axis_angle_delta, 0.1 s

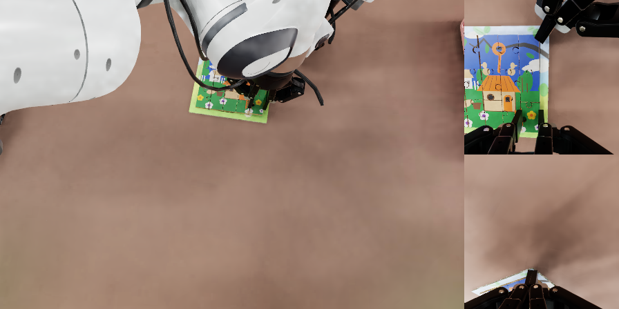R 501 -104 18, -35 44 -83, -69 -72 -10, 0. L 398 -72 21, -2 10 -100, -13 -99 -9, 23. Camera -4 -24 866, 33 0 -94, 3 -100 1

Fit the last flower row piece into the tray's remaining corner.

right gripper: 0.0
left position: 0.0 0.2 0.0; rotation: -0.43 0.67 0.61 0.1; gripper: 1.3
